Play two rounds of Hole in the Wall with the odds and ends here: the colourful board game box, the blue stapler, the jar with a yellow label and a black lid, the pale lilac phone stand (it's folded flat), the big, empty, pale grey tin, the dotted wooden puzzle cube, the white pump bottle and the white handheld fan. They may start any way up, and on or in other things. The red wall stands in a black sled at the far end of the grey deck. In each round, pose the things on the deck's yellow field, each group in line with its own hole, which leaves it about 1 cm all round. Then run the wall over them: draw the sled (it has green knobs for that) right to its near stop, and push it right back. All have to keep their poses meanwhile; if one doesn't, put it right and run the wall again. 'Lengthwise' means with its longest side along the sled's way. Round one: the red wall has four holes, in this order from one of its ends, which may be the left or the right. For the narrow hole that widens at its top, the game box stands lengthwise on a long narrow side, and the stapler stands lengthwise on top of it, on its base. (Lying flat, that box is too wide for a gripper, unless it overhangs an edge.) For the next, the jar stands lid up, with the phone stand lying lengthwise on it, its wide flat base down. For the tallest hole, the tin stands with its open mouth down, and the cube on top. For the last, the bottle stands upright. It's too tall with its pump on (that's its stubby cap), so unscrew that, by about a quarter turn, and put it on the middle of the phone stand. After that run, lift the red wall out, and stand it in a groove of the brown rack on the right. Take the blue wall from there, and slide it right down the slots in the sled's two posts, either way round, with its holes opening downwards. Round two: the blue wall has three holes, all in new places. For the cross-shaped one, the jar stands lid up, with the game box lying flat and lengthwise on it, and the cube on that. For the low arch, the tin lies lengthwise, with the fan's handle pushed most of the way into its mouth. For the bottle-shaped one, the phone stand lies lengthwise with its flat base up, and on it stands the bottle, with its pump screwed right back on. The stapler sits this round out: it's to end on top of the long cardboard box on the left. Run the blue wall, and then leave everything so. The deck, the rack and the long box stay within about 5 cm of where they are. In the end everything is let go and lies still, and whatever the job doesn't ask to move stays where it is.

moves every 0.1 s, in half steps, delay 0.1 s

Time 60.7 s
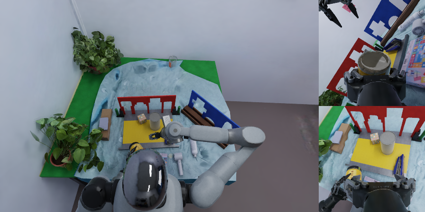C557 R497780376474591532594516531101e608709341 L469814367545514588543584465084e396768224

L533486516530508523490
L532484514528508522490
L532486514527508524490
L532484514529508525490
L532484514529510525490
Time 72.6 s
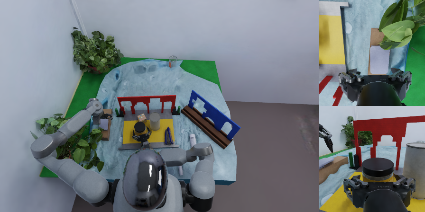C557 R463830417471526592595501530101e570776344 L397822426498597523401500490101e359726330

L479502511
L481502511
L481502511
L481502511
L481502511
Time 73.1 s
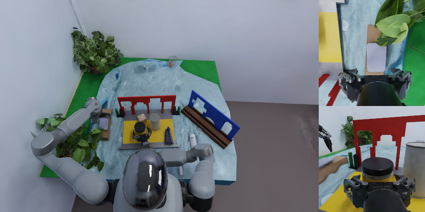C557 R463831417471526592595501530101e570777343 L393823429498597523401500490101e360722331

L485502506
Re502508491 L489500504
Re502508491 L493500502e502488501
L493500502e502488501
L492498504
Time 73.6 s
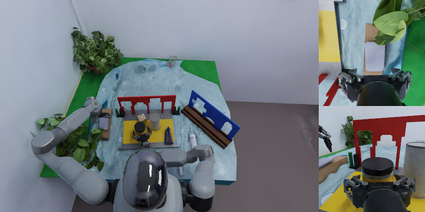C557 R464831417471526592595501530101e571778342 L392823430498597523401500490101e361720332

L493500502
L493500502
L493500502
L493500502
L493500502
L495500504
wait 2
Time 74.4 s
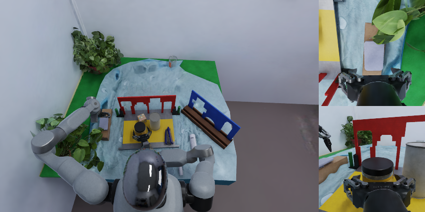C557 R464831417471526592595501530101e571778342 L391823430497597523401500489101e361720333

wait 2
R504496488
R507494478
R513488454
R517484435
R509490449e523516470 Le504476505
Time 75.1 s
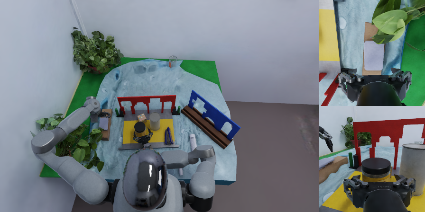C557 R465829414472526592596500529101e573778341 L391823430497597523401500489101e361720333

R509490449e524522463 Le505470506
R518484441
R515486448
R507490462 L499528507501504498500
R509492469e514518468 L499556517501506498500
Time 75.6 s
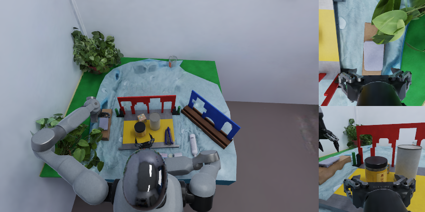C557 R469826400471526592595501530101e579781334 L391824431497597523401500490101e362716334

R507496475e514520465 L494552508e519496528
R503502487 L492538507e520488526
L493530512
L495524506499500502460
L496512499499500502460
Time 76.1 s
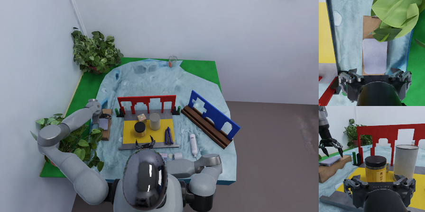C557 R471825396471527592596500530101e581783330 L392833434499597524400501492101e366716339

L497502498500500500460
L500502497500500500460
L500502497500500500460
L500502497500500500460
L500502497500500500460
